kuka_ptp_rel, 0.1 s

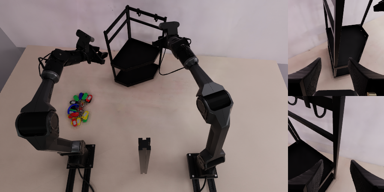R joints 19 112 -104 -16 30 19, 538 -82 288, 81 21 -54, 25 -97 0, 49. L joints 5 82 -70 -49 43 64, 422 222 291, 70 -47 -54, -55 -83 1, 49. Camera -162 -24 911, 50 3 -87, 8 -100 1

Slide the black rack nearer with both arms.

R: PTP_REL {A1 -0.10, A2 0.47, A3 -0.74, A4 0.33, A5 0.25, A6 -0.56}
R: GRIP(49.7)
L: PTP_REL {A1 -0.48, A2 0.30, A3 -0.27, A4 0.23, A5 -0.40, A6 -0.40}
L: GRIP(50.3)
